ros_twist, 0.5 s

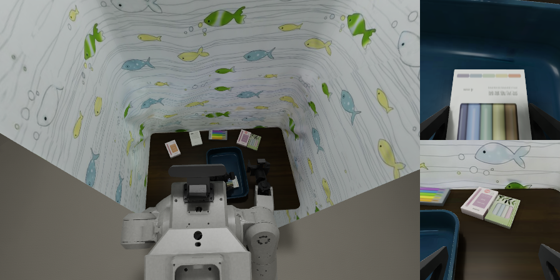R 423 -341 157, 93 0 -36, 1 -100 1, 89. L 330 -183 37, 11 -71 -70, -99 -17 1, 74. Camera -90 -28 1421, 47 -2 -88, -3 -100 1

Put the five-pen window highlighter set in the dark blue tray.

right_twist: {linear: {x: 0.000, y: 0.000, z: 0.000}, angular: {x: 0.00, y: 0.00, z: 0.00}}
right_gripper: {position: 0.089}
left_twist: {linear: {x: -0.001, y: -0.008, z: -0.022}, angular: {x: 0.00, y: 0.00, z: 0.00}}
left_gripper: {position: 0.059}
